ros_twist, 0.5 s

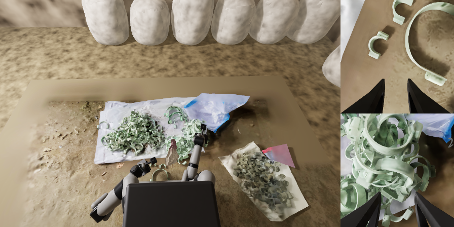R 522 -269 183, 57 -13 -81, -24 -97 -1, 42. L 302 144 96, 17 -30 -94, -90 -44 -2, 27. Camera -128 7 1455, 57 -3 -82, -2 -100 1

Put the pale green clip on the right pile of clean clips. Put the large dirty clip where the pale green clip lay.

right_twist: {linear: {x: -0.043, y: 0.012, z: 0.048}, angular: {x: 0.00, y: 0.00, z: 0.00}}
right_gripper: {position: 0.043}
left_twist: {linear: {x: -0.001, y: 0.008, z: -0.001}, angular: {x: 0.00, y: -0.02, z: 0.01}}
left_gripper: {position: 0.029}
